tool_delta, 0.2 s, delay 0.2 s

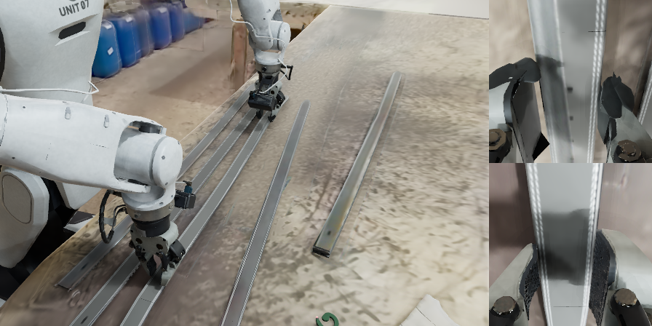R -151 573 518, 0 100 0, 94 0 -33, 30. L 67 572 1138, 0 100 -1, -94 0 35, 31. Camera 606, 0 55 84, 100 0 0

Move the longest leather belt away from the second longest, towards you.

R501500514500500499489 L499500513500500500490
